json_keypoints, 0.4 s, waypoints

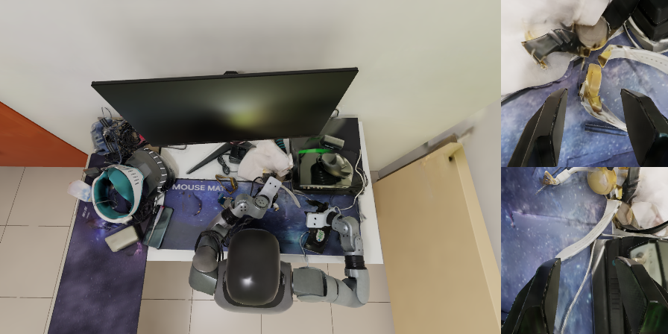R 238 -194 99, 43 58 -69, 85 -2 52, 39. L 298 -55 75, 55 -32 -77, -50 -86 0, 41. Camera 76 24 1013, 32 1 -95, 6 -100 1
{"right": {"points": [186.2, -264.1, 181.6, 212.7, -193.6, 83.5, 263.4, -194.8, 114.4]}, "left": {"points": [232.1, -16.5, 167.1, 282.8, -81.8, 74.9, 313.6, -28.9, 74.7]}}

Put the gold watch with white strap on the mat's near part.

{"right": {"points": [186.2, -264.0, 181.6, 212.6, -193.5, 83.4, 263.7, -194.7, 114.5]}, "left": {"points": [246.4, -26.0, 124.8, 297.1, -91.7, 32.8, 328.1, -38.4, 32.5]}}
